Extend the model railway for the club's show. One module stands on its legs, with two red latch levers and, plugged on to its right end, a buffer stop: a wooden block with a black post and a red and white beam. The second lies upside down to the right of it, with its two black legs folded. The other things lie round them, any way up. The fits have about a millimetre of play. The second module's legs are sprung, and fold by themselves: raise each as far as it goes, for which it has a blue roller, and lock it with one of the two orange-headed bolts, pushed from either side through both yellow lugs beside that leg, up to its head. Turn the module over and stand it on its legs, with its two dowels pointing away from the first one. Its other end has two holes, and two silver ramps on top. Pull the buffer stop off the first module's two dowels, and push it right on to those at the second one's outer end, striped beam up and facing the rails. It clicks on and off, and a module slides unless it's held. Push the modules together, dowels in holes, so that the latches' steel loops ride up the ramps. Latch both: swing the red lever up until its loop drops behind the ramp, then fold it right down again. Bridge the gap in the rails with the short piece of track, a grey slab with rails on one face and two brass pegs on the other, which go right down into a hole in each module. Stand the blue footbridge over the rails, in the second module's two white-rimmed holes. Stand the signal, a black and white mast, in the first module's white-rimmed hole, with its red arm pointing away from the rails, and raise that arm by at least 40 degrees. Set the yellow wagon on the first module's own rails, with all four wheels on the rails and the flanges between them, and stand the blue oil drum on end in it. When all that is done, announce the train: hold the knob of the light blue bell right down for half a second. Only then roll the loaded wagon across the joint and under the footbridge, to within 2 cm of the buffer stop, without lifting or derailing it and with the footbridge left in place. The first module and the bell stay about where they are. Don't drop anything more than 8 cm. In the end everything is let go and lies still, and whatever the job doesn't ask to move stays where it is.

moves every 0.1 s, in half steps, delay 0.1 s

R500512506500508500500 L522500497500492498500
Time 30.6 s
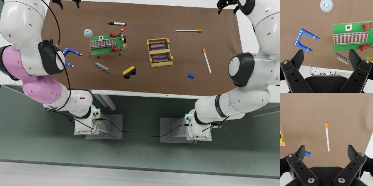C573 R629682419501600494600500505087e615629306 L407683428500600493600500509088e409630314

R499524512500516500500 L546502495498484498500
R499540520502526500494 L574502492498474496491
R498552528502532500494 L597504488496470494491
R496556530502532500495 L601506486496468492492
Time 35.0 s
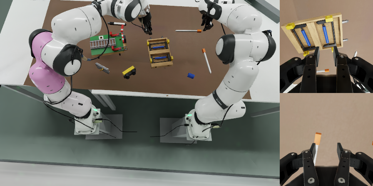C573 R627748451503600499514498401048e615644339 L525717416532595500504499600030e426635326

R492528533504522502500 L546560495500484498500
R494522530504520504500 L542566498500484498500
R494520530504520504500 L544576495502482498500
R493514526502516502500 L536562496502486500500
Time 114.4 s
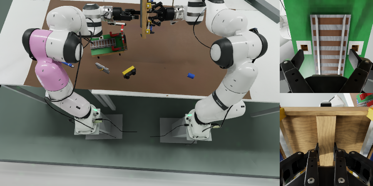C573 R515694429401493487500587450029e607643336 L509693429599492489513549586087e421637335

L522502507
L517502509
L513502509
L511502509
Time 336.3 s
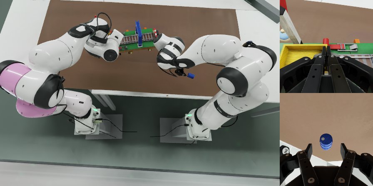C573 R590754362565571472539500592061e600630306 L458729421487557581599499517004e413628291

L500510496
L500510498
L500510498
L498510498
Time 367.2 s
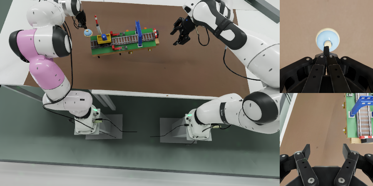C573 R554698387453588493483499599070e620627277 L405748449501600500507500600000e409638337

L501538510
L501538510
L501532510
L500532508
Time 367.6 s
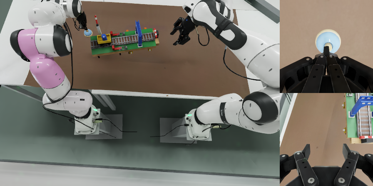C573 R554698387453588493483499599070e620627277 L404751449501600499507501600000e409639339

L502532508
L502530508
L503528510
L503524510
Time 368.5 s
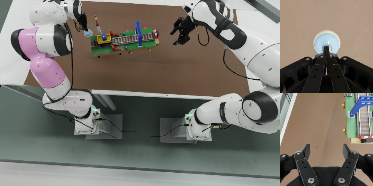C573 R554698388453588493483499599070e620627277 L404754450500600501507499600000e409639340

L502514502
L502514502
L502514502
L502514502
L502514502
L502514502
L502514502
L502494502
L502472502
L504442500500498496500
L504410498500498494500
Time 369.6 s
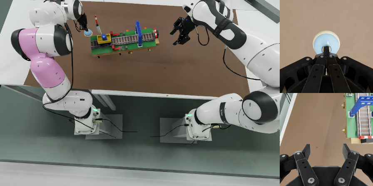C573 R554698388453588493483499599070e619627277 L404754450500600501507499600000e409639339

L509398483499492480500
L510396471498488466500
L510412461500486458500
L505428456499486454500
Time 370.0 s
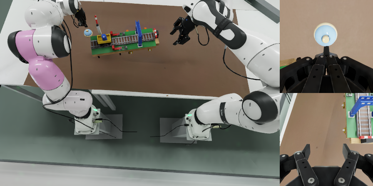C573 R554698388453588493483499599070e619627277 L407743450511599502501498600000e408637336

L509444451501486452500
L515454445501486452500
L519458443503486452500
L523458439503486454500
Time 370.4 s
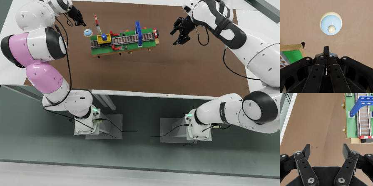C573 R554698388453588493483499599070e619627277 L407737446534594505490498599000e406635330

L524456437505484454500
L526456432505482454500
L528458428507480454500
L530458426509478455500
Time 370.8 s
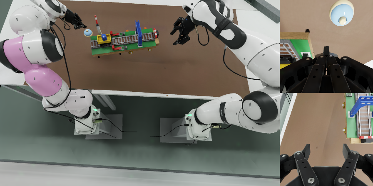C573 R554698388453588493483499599070e619627277 L410735439554584512478500598000e404633325

L531460420512476457500
L535460416512474459500
L537462406512468465500
L538466400514462471500
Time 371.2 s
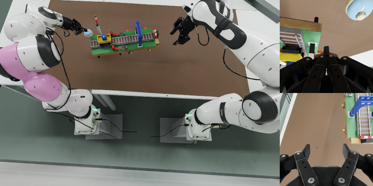C573 R554698388453588493483499599070e619627277 L413733431568570523464504593000e404630315

L538476400515460485500
L536480402514464495500
L535482414512470501500
L540484436510478505500
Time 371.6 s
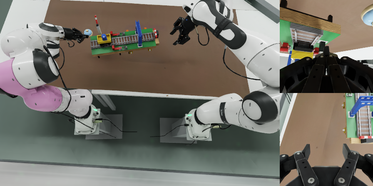C573 R554698388453588493483499599070e619627277 L417734419567564539446505584000e407628299

L540488458508484506500
L541490474506490506500
L533488486506494504500
L530482494506496500500
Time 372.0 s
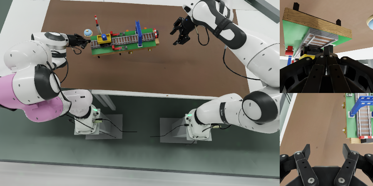C573 R554698388453588493483499599070e619627277 L421736411561565546439502579000e409629287

L530478500
L532474504506500500500
L534472504506500500500
L534472504506500500500
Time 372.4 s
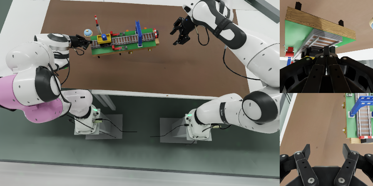C573 R554698388453588493483499599070e619627277 L423737411560565547437501578000e410629286

L532472504506500498500
L526472503506502498500
L522472501506502498500
L518472501
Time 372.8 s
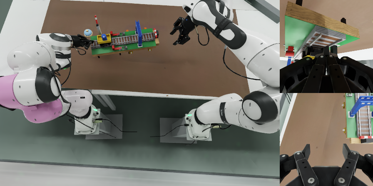C573 R554698388453588493483499599070e619627277 L425737412560565547437501578000e410629286

L518472501
L518472501
L518472501
L516474501
L510480499
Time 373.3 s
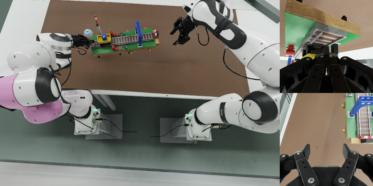C573 R554698388453588493483499599070e619627277 L426736412560565547438501578000e410629286

L506488498
L502498496
L500502496
L500504498
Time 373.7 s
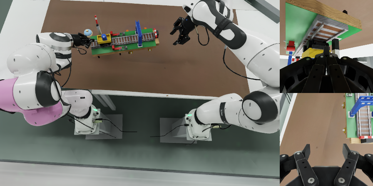C573 R554698388453588493483499599070e619627277 L427733412560564548438499578000e410629283

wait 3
L508502504
L514502505
L522502507
L524502507
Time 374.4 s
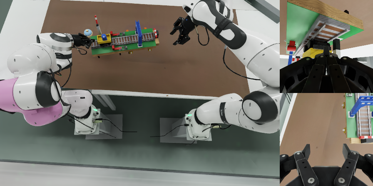C573 R554698388453588493483499599070e619627277 L429733412561563548438500578000e410629283

L529504510
L531504512
L537506514
L543506516
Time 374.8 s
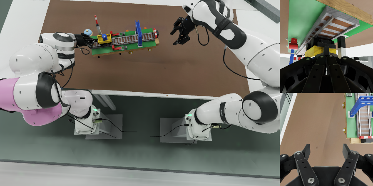C573 R554698388453588493483499599070e619627277 L434733412562562548439500579000e410629283

L545506517
L547508519
L547508521
L548508525
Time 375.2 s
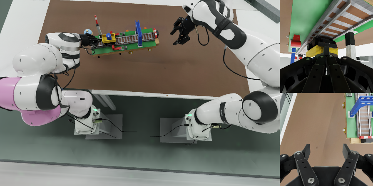C573 R554698388453588493483499599070e619627277 L441733412562562548438500579000e411629283

L548508527
L548508529
L548510531
L550510531
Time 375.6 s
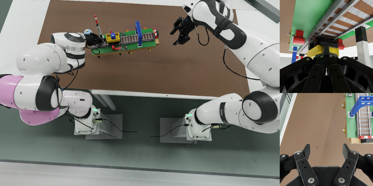C573 R554698388453588493483499599070e619627277 L448732412562562548438500579000e411629284

L552510531
L552510531
L552510531
L552512533
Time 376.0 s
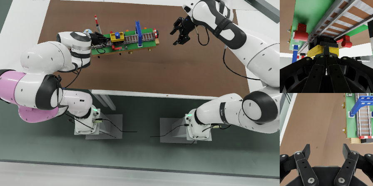C573 R554698388453588493483499599070e619627277 L456732414562562548438500579000e412629287

L554512533500502500500
L554512533502504498500
L554512533506508498500
L552514533508510496500
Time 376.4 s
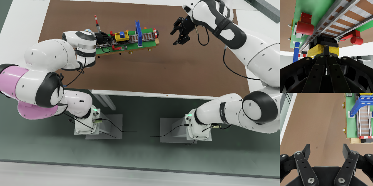C573 R554698388453588493483499599070e619627277 L464732415563561548439501579000e413628290

L554514533508512496500
L556514531508514494500
L560512531508514492500
L560512531508514492500
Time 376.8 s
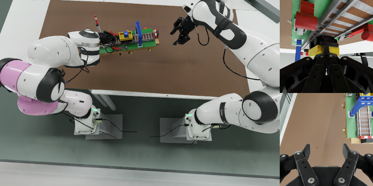C573 R554698388453588493483499599070e619627277 L471732417567557547442500582000e413628295

L560512531508516492500
L560512531508516492500
L560512533507514490500
L560512533507514490500
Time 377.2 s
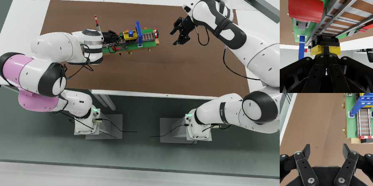C573 R554698388453588493483499599070e619627277 L478732418573552544448501585000e414628300

L560512531507514490500
L560512531508514492500
L560514533510514491500
L560514533509514489500
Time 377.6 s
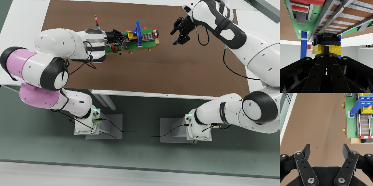C573 R554698388453588493483499599070e620627277 L486732419578547541453501588000e415629306

L556514531507512490500
L550516531506512492500
L546516529506510494500
L544514530506508494500
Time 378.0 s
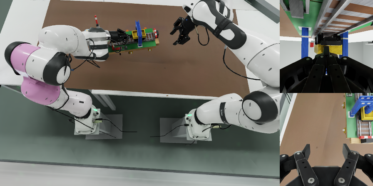C573 R554698388453588493483499599070e620627277 L493732421583542538458501591000e416629311

L542514528506508494500
L540514528506508494500
L538514528504506496500
L536514526504504498500
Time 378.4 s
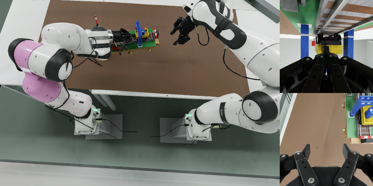C573 R554698388453588493483499599070e620627277 L499732422585538535461501592000e417630315

L529514524
L527514524
L525516525
L519516525
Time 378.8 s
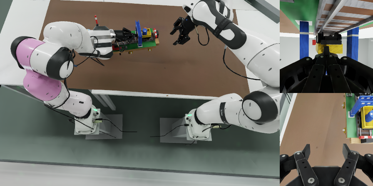C573 R554698388453588493483499599070e620627277 L502732422586537534463501593000e418631317

L519518525
L519520525
L515520525
L511520525
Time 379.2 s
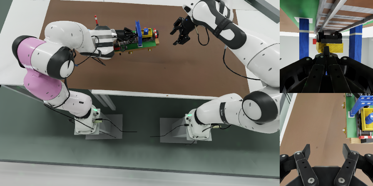C573 R554698388453588493483499599070e620627277 L505731422587536534463501593000e418631318

L507520524
L505520524
L505520524
L505520524
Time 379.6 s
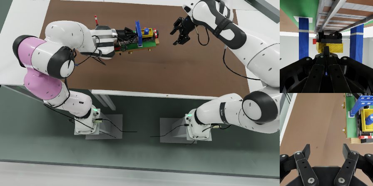C573 R554698388453588493483499599070e620627277 L505731423587536534463501593000e419631319

L505518520
L505514514
L502508508
hold
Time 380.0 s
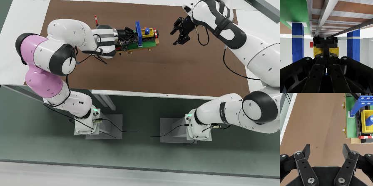C573 R554698388453588493483499599070e620627277 L506734425586537535463500593000e419632322

hold
L498494496
L498494496
L498494496
L498494496
L498494496
L496494496
L496496496
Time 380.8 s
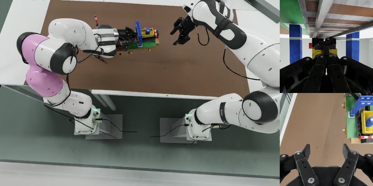C573 R554698388453588493483499599070e620627277 L506734426586537535463500593000e420633323

L496496496
L498500494
L498500494
L498502494
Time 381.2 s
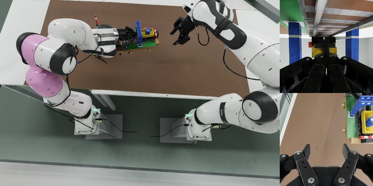C573 R554698388453588493483499599070e620627277 L506734426586537535463499593000e420632323

L498502494
L498502496
hold
hold
hold
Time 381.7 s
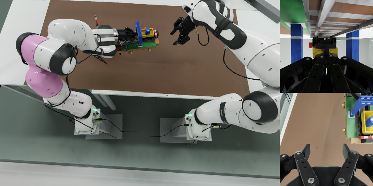C573 R554698388453588493483499599070e620627277 L506734425586538535463499593000e419632322

hold
L484500497
L466500494498496502500
L445496491498494504500
L429492488496492506500
L415466485495490510514
L409444481493490512508
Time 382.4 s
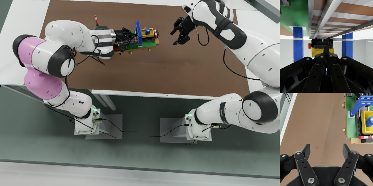C573 R554698388453588493483499599070e620627277 L500734425584539537459500591000e418631318

L409416479493488516530
L409400477493486516518
L414396475493486516540
L416400475493486516528
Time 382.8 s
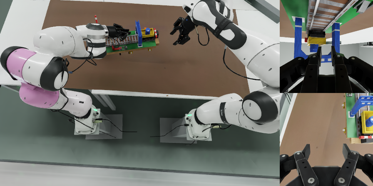C573 R554698388453588493483499599070e620627277 L487723423578547541453500588026e415629303

L429422478493488514530
L439440483495490512520
L459470490496494508510
L474492495496498506500
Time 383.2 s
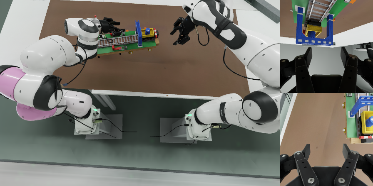C573 R554698388453588493483499599070e620627277 L478709420572552545447500585060e412629287

L484508499496500506500
L490512503496502506500
L490510505498502506500
L492508506
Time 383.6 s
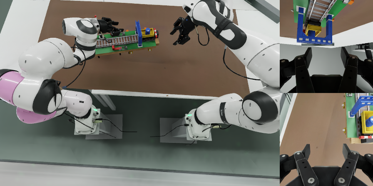C573 R554698388453588493483499599070e620627277 L476708419571553546446500584060e411629284

L494506506
L496504506
L500502504
L502502504
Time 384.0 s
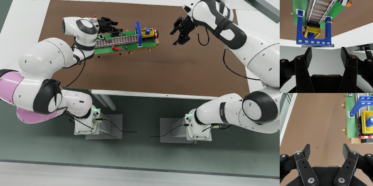C573 R554698388453588493483499599070e620627277 L475709419570555545446499584060e411629285

L502500504
L502500504
L502500504
L502500504
L502498504
L502498504
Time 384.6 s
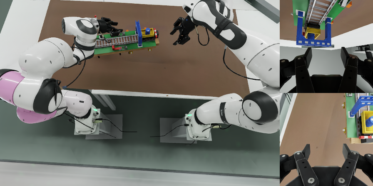C573 R554698388453588493483499599070e620627277 L475709419570555545446499584060e411629285

L502496504
L502498502
hold
hold
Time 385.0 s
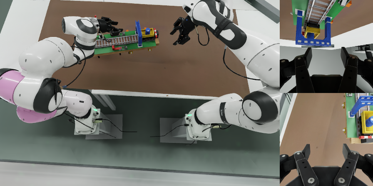C573 R554698388453588493483499599070e620627277 L475709420570555545446499584060e412629285

hold
hold
hold
hold
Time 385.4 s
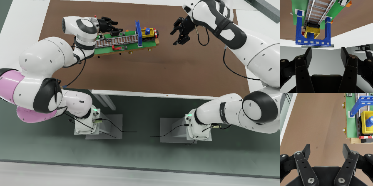C573 R554698388453588493483499599070e620627277 L475709420570555545446499584060e412629285

hold
hold
hold
hold
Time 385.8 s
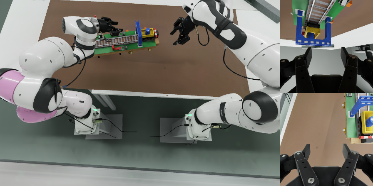C573 R554698388453588493483499599070e620627277 L476709420570555545447500584060e412629285

hold
hold
hold
hold
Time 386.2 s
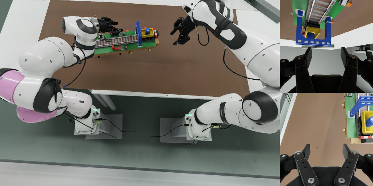C573 R554698388453588493483499599070e620627277 L476709420571555545447500585060e412629285

done
